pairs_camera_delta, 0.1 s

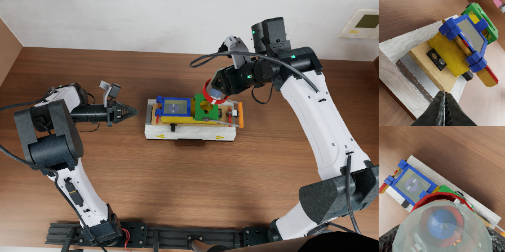R 96 -129 677, -51 -2 86, 78 -44 44, 63. L -188 -48 819, 92 -4 39, 38 30 -87, 0. Camera 836, 2 -45 -89

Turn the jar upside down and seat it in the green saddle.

R: position x=-10 y=-11 z=+0 rotation rx=+1.3 ry=+7.2 rz=-8.0 grip=-41 | L: position x=-16 y=+23 z=+44 rotation rx=+15.9 ry=-6.1 rz=+15.5
